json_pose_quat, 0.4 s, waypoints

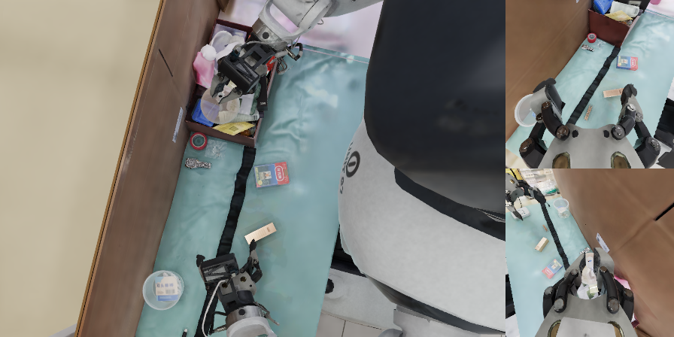R 368 -135 282, 47 76 -46, 88 -46 13, 14. L 284 160 171, 46 -72 -52, -85 -53 -1, 107. Camera 233 123 1148, 4 -15 -99, -97 -24 0
{"right": {"position": [0.368, -0.135, 0.282], "rotation": [0.219, -0.713, -0.470, -0.472], "gripper": 0.014}, "left": {"position": [0.284, 0.160, 0.171], "rotation": [0.235, 0.761, -0.424, 0.431], "gripper": 0.107}}

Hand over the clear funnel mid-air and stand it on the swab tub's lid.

{"right": {"position": [0.343, 0.019, 0.245], "rotation": [0.312, -0.680, -0.523, -0.408], "gripper": 0.007}, "left": {"position": [0.291, 0.137, 0.166], "rotation": [0.262, 0.730, -0.385, 0.500], "gripper": 0.108}}
